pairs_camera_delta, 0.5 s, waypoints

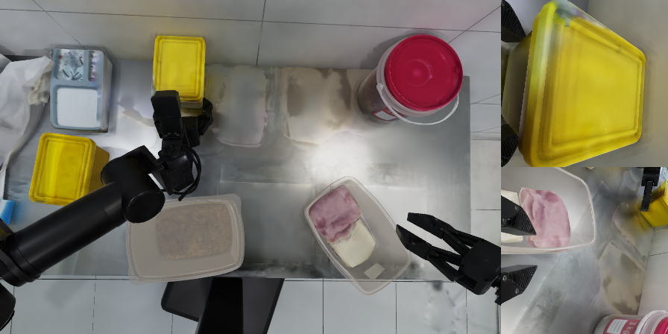R 345 128 566, -55 -40 73, 78 -56 28, 37. L -173 -176 690, -9 -71 70, 100 -8 5, 94. Camera 699, 4 -7 -100

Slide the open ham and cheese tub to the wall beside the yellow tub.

R: position x=-25 y=-18 z=+33 rotation rx=+0.0 ry=+0.1 rz=+0.1 grip=+1 | L: position x=+1 y=+9 z=+0 rotation rx=-0.2 ry=+0.3 rz=+0.9 grip=+9
